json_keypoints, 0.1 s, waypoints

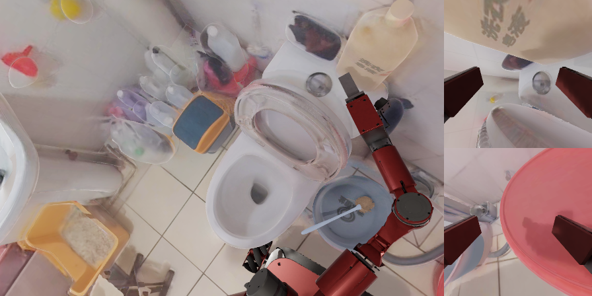R 388 -423 270, 78 0 -62, -32 -86 -40, 92. L 790 316 782, 68 65 -34, -1 -46 -89, 92. Camera 535 352 1466, -1 26 -97, 46 -86 -23
{"right": {"points": [294.4, -422.3, 344.2, 406.3, -374.8, 291.9, 370.4, -470.5, 247.2]}, "left": {"points": [707.7, 238.3, 822.3, 789.4, 290.4, 732.0, 790.1, 341.6, 831.6]}}

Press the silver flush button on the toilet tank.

{"right": {"points": [294.4, -422.3, 344.1, 406.3, -374.8, 291.9, 370.4, -470.5, 247.2]}, "left": {"points": [685.3, 214.8, 848.6, 773.0, 261.3, 761.0, 768.0, 317.8, 857.5]}}
